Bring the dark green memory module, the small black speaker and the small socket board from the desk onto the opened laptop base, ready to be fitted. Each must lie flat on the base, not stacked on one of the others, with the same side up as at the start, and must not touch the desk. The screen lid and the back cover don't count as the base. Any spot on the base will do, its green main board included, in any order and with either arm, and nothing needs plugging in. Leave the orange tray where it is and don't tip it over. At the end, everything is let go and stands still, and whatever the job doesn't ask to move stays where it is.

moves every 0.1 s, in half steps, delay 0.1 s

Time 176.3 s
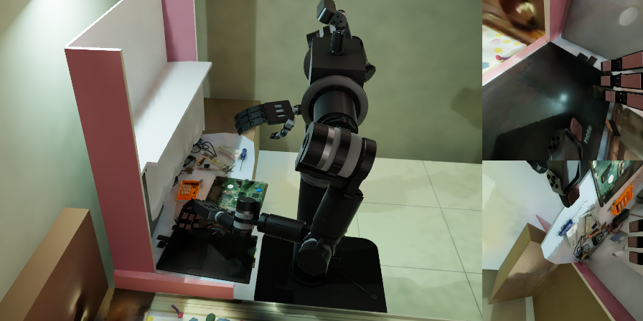C534 R530792745460567438412491547117e655728788 L463825599523582552597484481088e565763524

L500490500
L500482500
L502484500500492502500
L504488502498484502500
L506494506496484500500
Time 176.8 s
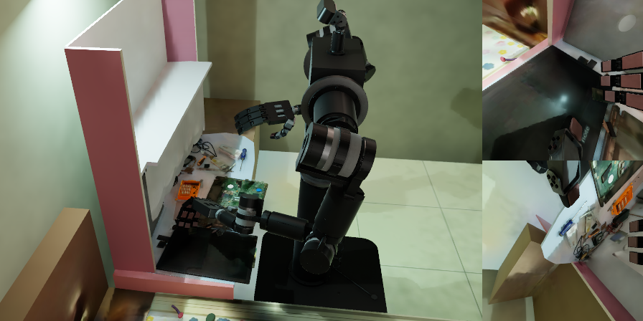C534 R530792745460567438412491547117e655728788 L463822598520582553598485486088e568763527

L506498506496486500500
L506498504496486500500
L506498504496486502500
L504500504498490502500
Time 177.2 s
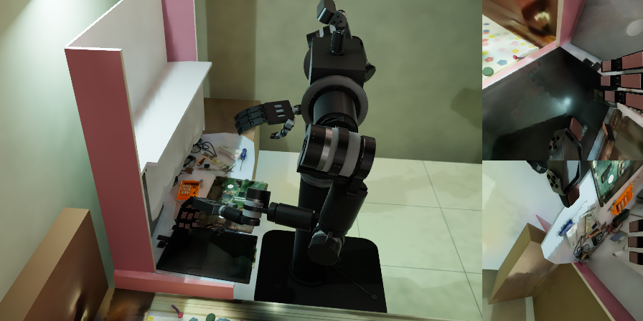C534 R530792745460567438412491547117e655728788 L463822599514584552599485498088e575761536

L504502504
hold
hold
hold
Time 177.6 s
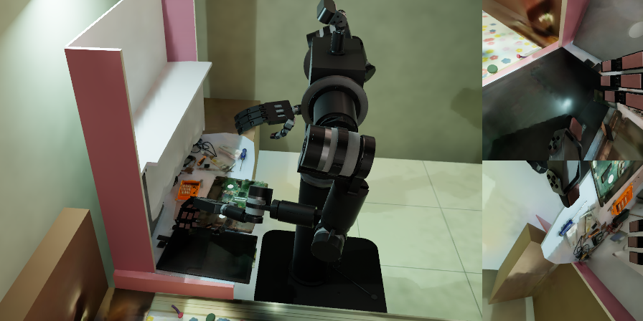C534 R530792745460567438412491547117e655728788 L464822599512585552599486501088e577760540

L500504500500498498500
L500508500
L500504500
L500504500
L500508500
